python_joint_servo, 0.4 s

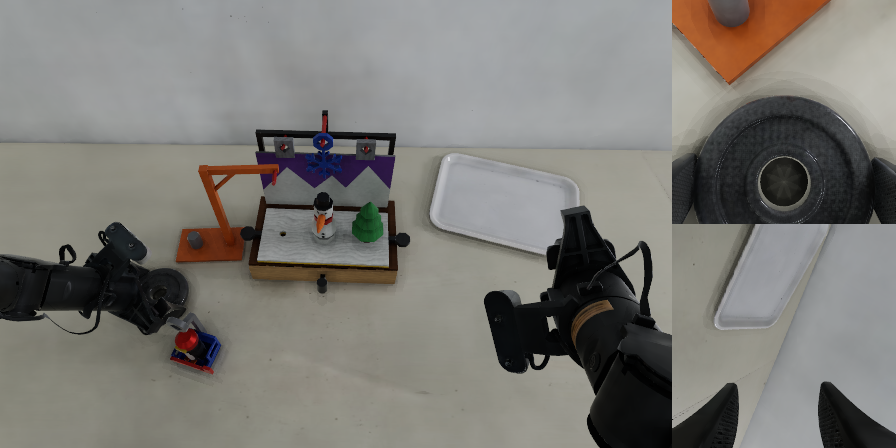R joints 31 69 -40 -65 43 -28, 325 -265 236, 78 -27 -57, 63 32 71, 43. L joints 9 114 -50 -72 24 115, 380 280 14, 40 -32 -86, -64 -77 -1, 94. Camera 91 -20 628, 58 2 -81, 4 -100 0
right.servo_j([0.540, 1.203, -0.693, -1.128, 0.744, -0.493])
right.gripper.move(0.043)
left.servo_j([0.155, 1.991, -0.866, -1.249, 0.414, 2.015])
left.gripper.move(0.094)

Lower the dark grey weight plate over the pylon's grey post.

left.servo_j([0.154, 1.945, -0.877, -1.137, 0.436, 1.889])
left.gripper.move(0.053)
